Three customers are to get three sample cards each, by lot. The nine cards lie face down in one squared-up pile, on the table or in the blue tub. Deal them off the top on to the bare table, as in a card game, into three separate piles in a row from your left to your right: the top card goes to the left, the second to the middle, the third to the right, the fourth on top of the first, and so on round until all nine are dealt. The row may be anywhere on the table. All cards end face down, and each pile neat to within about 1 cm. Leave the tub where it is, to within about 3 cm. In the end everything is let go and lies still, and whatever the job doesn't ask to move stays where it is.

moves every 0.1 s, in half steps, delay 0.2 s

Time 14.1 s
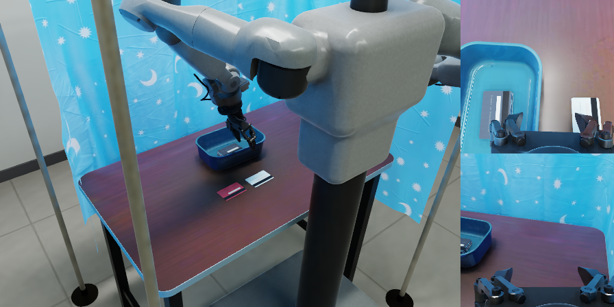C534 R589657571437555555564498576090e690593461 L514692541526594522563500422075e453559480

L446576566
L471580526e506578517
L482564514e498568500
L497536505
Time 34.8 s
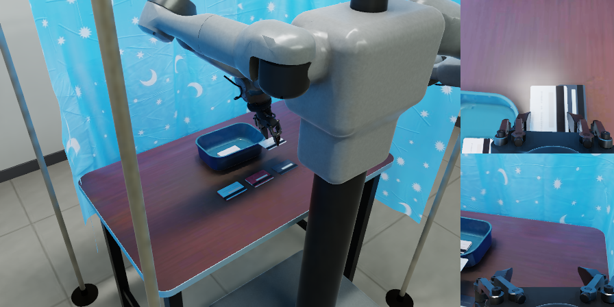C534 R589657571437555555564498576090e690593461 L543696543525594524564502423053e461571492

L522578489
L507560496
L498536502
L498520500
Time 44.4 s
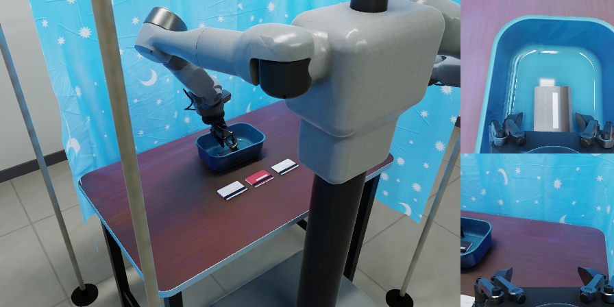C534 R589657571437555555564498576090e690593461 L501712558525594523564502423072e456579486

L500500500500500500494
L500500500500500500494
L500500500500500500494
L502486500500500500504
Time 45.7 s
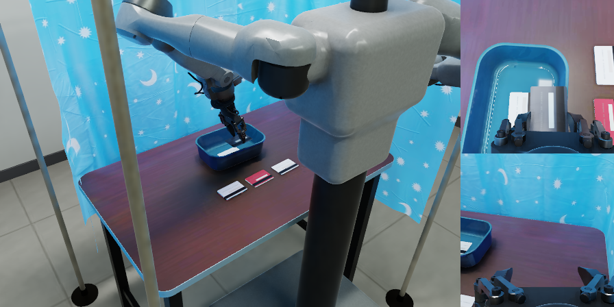C534 R589657571437555555564498576090e690593461 L511691543524594524565503424053e449565475

L564576413e508542521
L544594438e518548537
L518582468
L505566485
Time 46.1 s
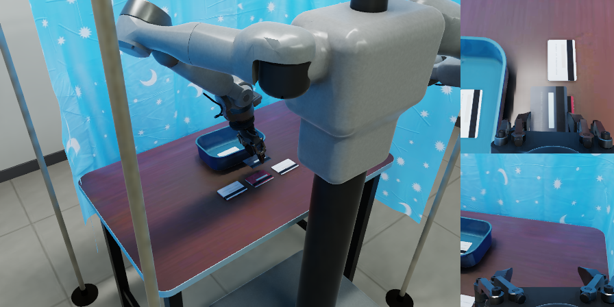C534 R589657571437555555564498576090e690593461 L527703525526594523564502423053e448572474

L498538500
L498522498e515496525
L498508502e513486522
L494502501
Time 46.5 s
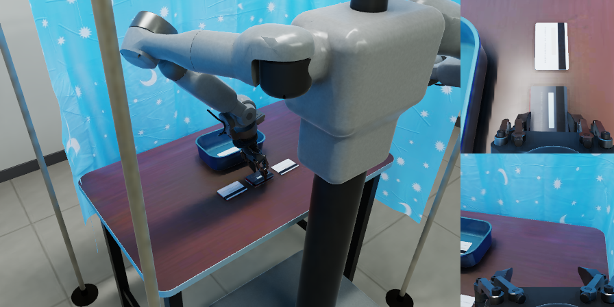C534 R589657571437555555564498576090e690593461 L528712522526594523564501423053e450578477

L495500503
L496500503
L496500503
L496500503
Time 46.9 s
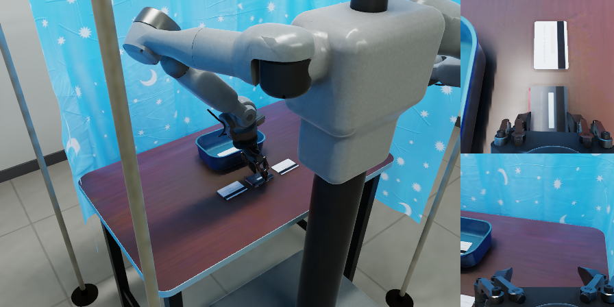C534 R589657571437555555564498576090e690593461 L527713522526594522564501423053e452577480

hold
hold
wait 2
L500498500500500500524
L500498500500500500524
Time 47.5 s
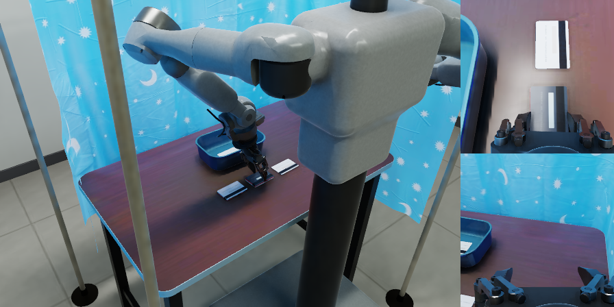C534 R589657571437555555564498576090e690593461 L527713523525594523564501423053e452577480

L502486500500500500518
L502474500500500500505e504466509
L496440509e500438502
L489414515
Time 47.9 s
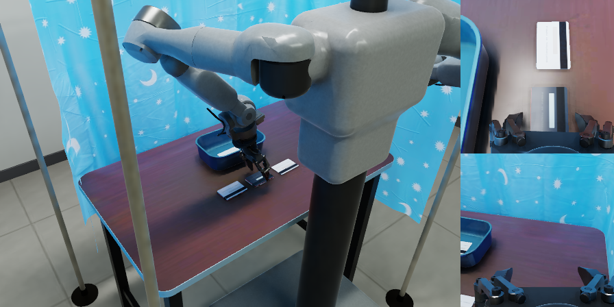C534 R589657571437555555564498576090e690593461 L527710523525594523564502423076e451573479

L470406545
L455412570
L431444600
L417474611
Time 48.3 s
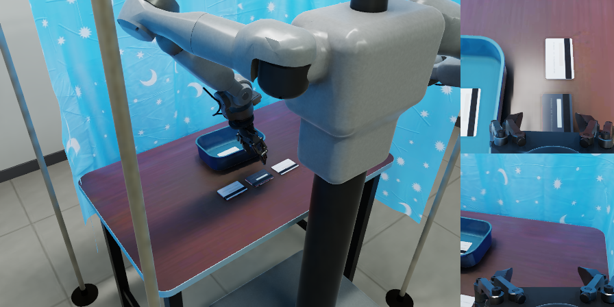C534 R589657571437555555564498576090e690593461 L523695528526594522563501422076e451562479

L417512611
L420534608
L445574571
L463602540
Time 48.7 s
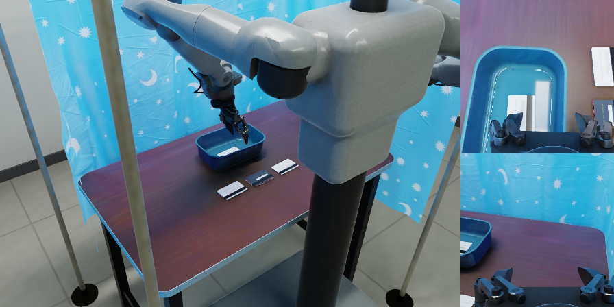C534 R589657571437555555564498576090e690593461 L509692549526594523563501422076e454559482

L486594509e504590511
L492570502e498574498
L501538504
L502520502
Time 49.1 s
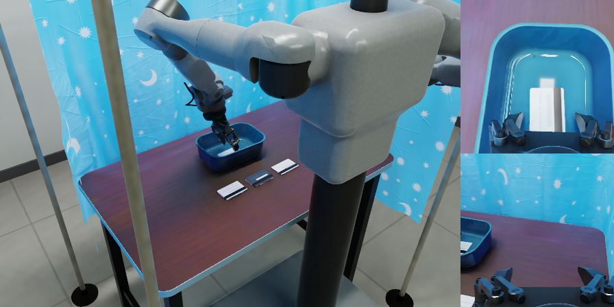C534 R589657571437555555564498576090e690593461 L502709557525594523563502422076e457572488

L504506501
hold
hold
hold
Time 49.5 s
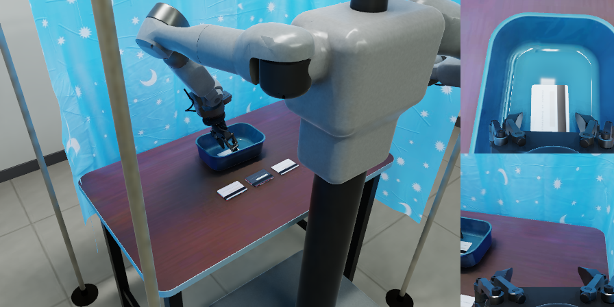C534 R589657571437555555564498576090e690593461 L502713557525594523564502423076e457577488

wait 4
L500500500500500500470
L500500500500500500470
L500500500500500500479
L500500500500500500494
L500500500500500500494
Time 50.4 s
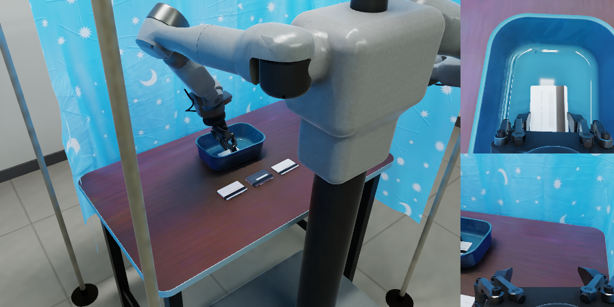C534 R589657571437555555564498576090e690593461 L502713557525594523564502423053e457577488

L500500500500500500494
L502488500500500500504
L502476500
L508444498
L513418495
L546408486e482448473
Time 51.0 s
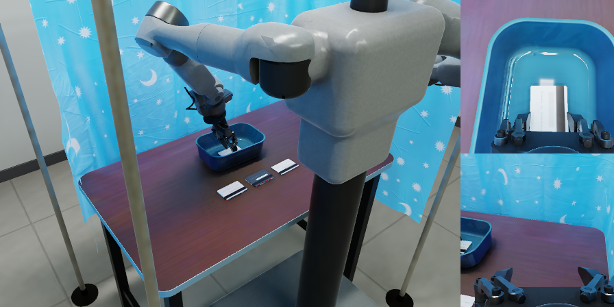C534 R589657571437555555564498576090e690593461 L503710557525594523564502423053e457575487

L572410475e487452476
L604438460
L612464459
L620490449
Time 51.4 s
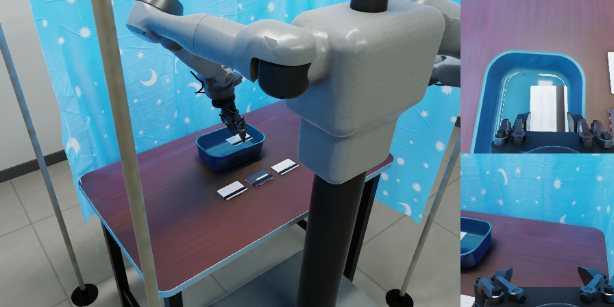C534 R589657571437555555564498576090e690593461 L512693554525594523565502424053e454566484

L622500450e528508537
L617528451e539520549
L605550454
L574576462
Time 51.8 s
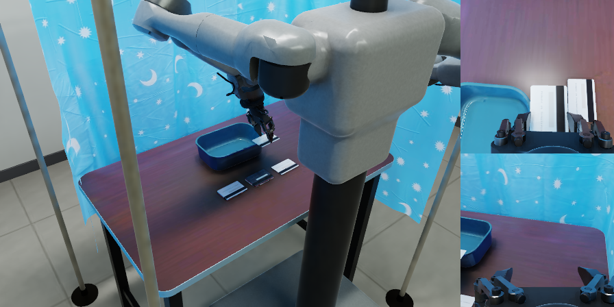C534 R589657571437555555564498576090e690593461 L538692545525594524564503423053e459569489

L552590473
L518580490
L503562495
L496534501
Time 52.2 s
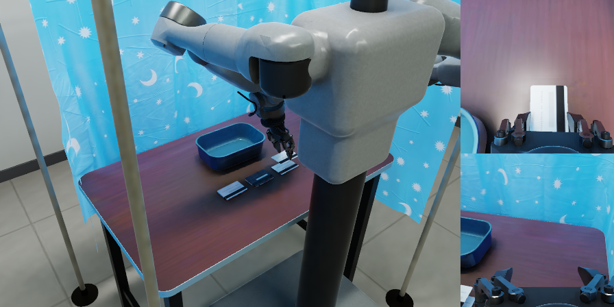C534 R589657571437555555564498576090e690593461 L550706539526594523563501423053e465579496

L496520501
L496508503
L496504501
hold
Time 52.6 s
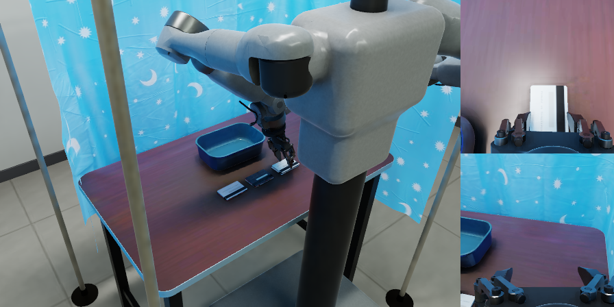C534 R589657571437555555564498576090e690593461 L551712539526594523564501423053e467584497

hold
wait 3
L500500500500500500524
L500498500500500500524
L498486500500500500517
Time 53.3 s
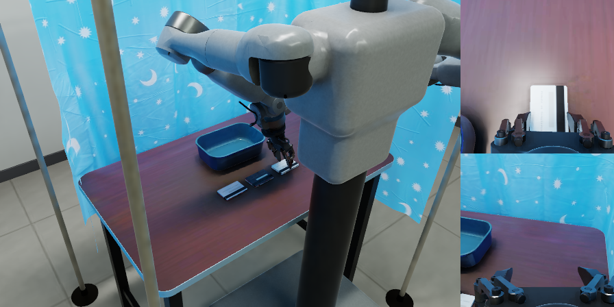C534 R589657571437555555564498576090e690593461 L550713539525594523564502423056e467584497

L498476498500500500505
L488446492
L478422484
L457410470
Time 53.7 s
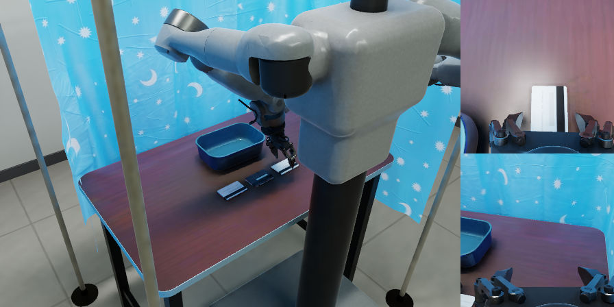C534 R589657571437555555564498576090e690593461 L550709539525594523564502423076e465581495

L441410453e454398446
L426422438e455394432
L416434431
L411448426
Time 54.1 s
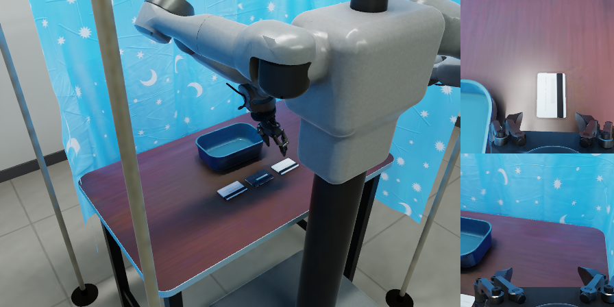C534 R589657571437555555564498576090e690593461 L539693533525594524564502423076e457566486

L413452426
L411460426e475426397
L409464427e484430393
L410470429
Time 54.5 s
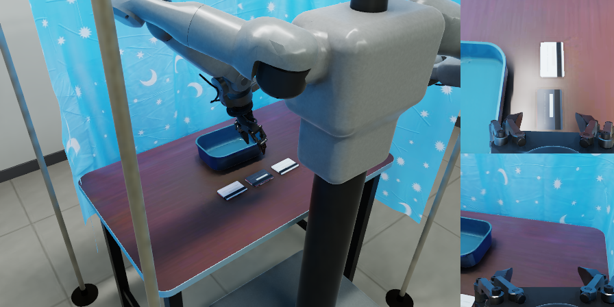C534 R589657571437555555564498576090e690593461 L520682519525594523564502423076e448550466

L415474434
L437482450
L454486465
L477490478
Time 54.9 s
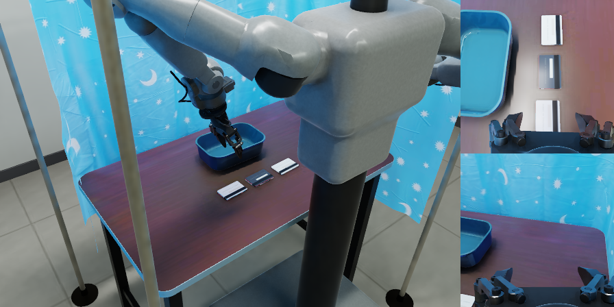C534 R589657571437555555564498576090e690593461 L503677505525594523563502423076e445540445

L489494488
L499498494
hold
hold
